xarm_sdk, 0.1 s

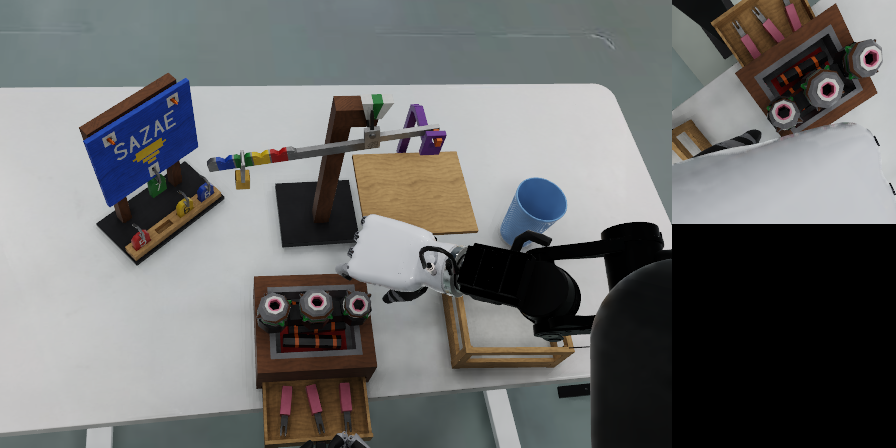R 357 36 106, -12 20 -97, 53 84 11, 46, tips -45 116 186, -45 181 203, -49 123 148, -68 130 137, -88 137 128. L 179 95 26, 75 2 -67, 3 -100 0, 31, tips 36 111 189, 39 178 201, 43 125 148, 65 130 140, 85 134 133. Camera 21 201 850, 50 -15 -86, -7 -99 13
right.set_servo_cartesian([357.2, 35.6, 106.2, 173.6, -11.7, 149.3])
right.set_gripper_position(420)
right.move_thumb(-44.8, 116.1, 186.2)
right.move_index(-45.0, 180.6, 202.6)
right.move_middle(-49.2, 123.4, 148.4)
right.move_ring(-68.2, 129.8, 137.5)
right.move_little(-87.5, 136.8, 128.1)
left.set_servo_cartesian([179.1, 95.2, 25.8, -179.8, -48.2, 1.4])
left.set_gripper_position(281)
left.move_thumb(36.2, 110.5, 189.2)
left.move_index(38.8, 178.2, 200.5)
left.move_middle(43.3, 125.1, 147.8)
left.move_ring(64.5, 130.0, 140.3)
left.move_little(85.5, 134.2, 132.9)

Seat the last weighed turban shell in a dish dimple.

right.set_servo_cartesian([354.7, 36.6, 103.0, 172.1, -8.5, 152.3])
right.set_gripper_position(464)
right.move_thumb(-44.8, 116.4, 186.1)
right.move_index(-45.0, 180.3, 202.7)
left.set_servo_cartesian([179.2, 95.3, 26.0, -179.8, -48.2, 1.4])
left.set_gripper_position(317)
left.move_thumb(36.2, 111.1, 189.2)
left.move_index(38.9, 177.3, 200.5)
left.move_middle(43.3, 125.1, 147.7)
